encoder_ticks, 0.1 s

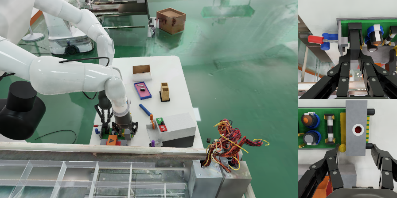R joints 98 -78 -85 32 -89 -67 16, 463 -84 37, 2 26 -97, 100 3 3, 54. L joints -78 65 76 -73 87 46 156, 346 -46 54, 4 -65 -76, 100 4 2, 14. Camera 623 -801 876, -5 77 -64, 100 6 -1
3162,1162,1080,2417,1033,1284,2232,54,1161,2791,2915,1218,3038,2574,3819,14

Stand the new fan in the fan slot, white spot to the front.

3162,1162,1080,2417,1033,1284,2232,42,1166,2790,2912,1225,3032,2574,3830,0
